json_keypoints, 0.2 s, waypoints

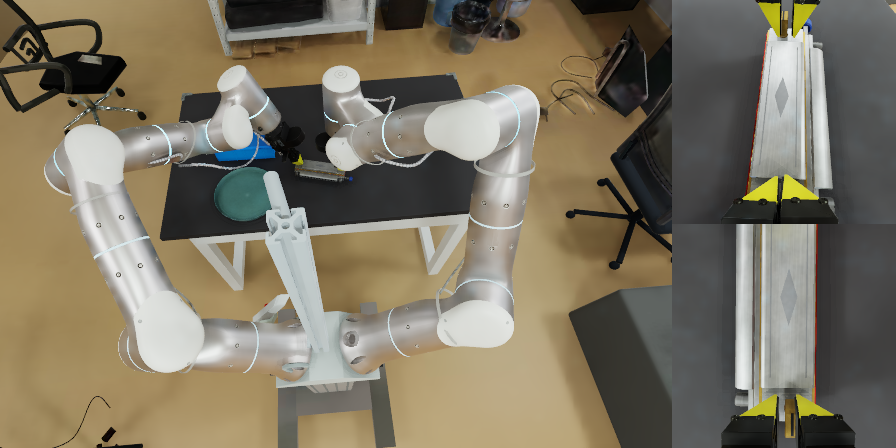R 596 -103 58, 1 0 -100, 96 -27 1, 9. L 638 48 55, -10 -41 -91, -97 25 0, 0. Camera -173 -29 1036, 48 -3 -88, -9 -100 -2
{"right": {"points": [594.5, -103.6, 177.6, 581.8, -99.3, 57.5, 609.6, -106.9, 57.8]}, "left": {"points": [650.8, 97.0, 163.8, 628.6, 50.3, 55.0, 648.0, 45.3, 55.1]}}

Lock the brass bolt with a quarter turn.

{"right": {"points": [594.5, -102.6, 175.1, 585.8, -99.6, 55.1, 605.1, -104.9, 55.2]}, "left": {"points": [649.9, 97.8, 160.9, 627.1, 51.5, 52.1, 646.5, 46.5, 52.0]}}
